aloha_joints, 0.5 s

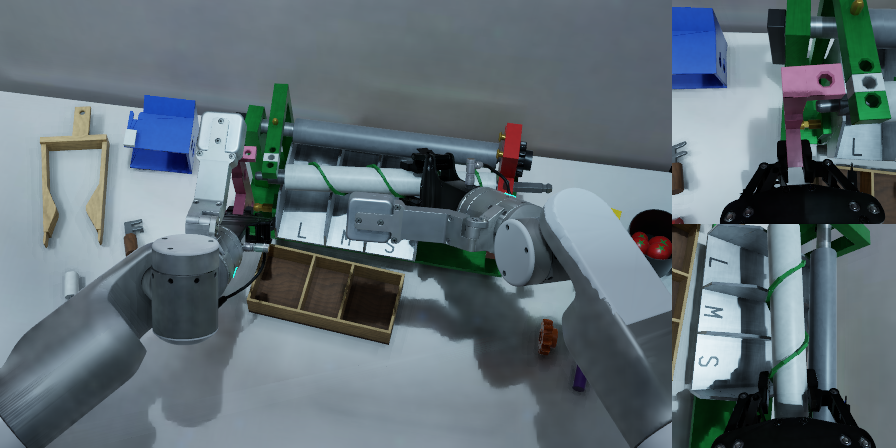R joints 69 19 -71 -56 -5 8 38, 676 -12 123, 58 50 -64, 70 9 70, 33. L joints -55 32 60 -81 -96 31 54, 632 177 79, 71 2 -71, 7 -100 4, 12. Camera 103 -15 1043, 48 8 -87, 15 -99 0
[-0.952, 0.553, 1.043, -1.421, -1.669, 0.548, 0.942, 0.17, 1.211, 0.329, -1.238, -0.976, -0.080, 0.133, 0.665, 0.46]

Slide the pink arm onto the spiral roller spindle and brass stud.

[-0.954, 0.538, 1.044, -1.414, -1.670, 0.546, 0.950, 0.00, 1.211, 0.329, -1.238, -0.976, -0.080, 0.133, 0.665, 0.00]
